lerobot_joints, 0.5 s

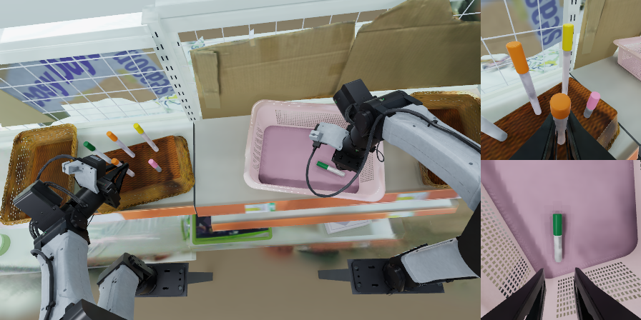R joints 20 94 68 -62 -2 -42, 274 -206 84, 2 4 -100, 88 -48 0, 33. L joints 42 54 23 -12 60 39, 260 347 144, 85 -41 -34, -43 -90 2, 12. Camera 10 11 760, 38 6 -92, -2 -100 -7
{"right_j1.pos": 19.6, "right_j2.pos": 94.0, "right_j3.pos": 67.8, "right_j4.pos": -61.9, "right_j5.pos": -1.8, "right_j6.pos": -41.7, "right_grip.pos": 34, "left_j1.pos": 41.8, "left_j2.pos": 54.2, "left_j3.pos": 22.6, "left_j4.pos": -12.3, "left_j5.pos": 60.4, "left_j6.pos": 39.2, "left_grip.pos": 12}

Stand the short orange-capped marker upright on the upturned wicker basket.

{"right_j1.pos": 19.4, "right_j2.pos": 94.7, "right_j3.pos": 66.4, "right_j4.pos": -61.9, "right_j5.pos": -0.3, "right_j6.pos": -42.1, "right_grip.pos": 35, "left_j1.pos": 41.8, "left_j2.pos": 54.3, "left_j3.pos": 22.6, "left_j4.pos": -12.3, "left_j5.pos": 60.4, "left_j6.pos": 39.2, "left_grip.pos": 0}
